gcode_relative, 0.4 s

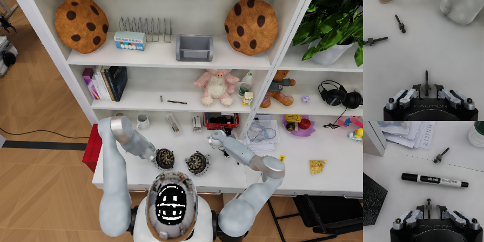R 524 -323 12, 9 -37 -93, -97 -26 0, 25. L 531 231 14, 44 13 -89, 64 -74 21, 26. Camera -143 -26 1368, 57 2 -82, 5 -100 1

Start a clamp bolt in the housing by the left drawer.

T1 G91 G1 X2.0 Y2.1 Z-2.7 A0.0 B-0.2 C0.0 S26.3
T2 G91 G1 X-0.1 Y0.3 Z-0.1 A0.3 B-0.4 C0.0 S0.0
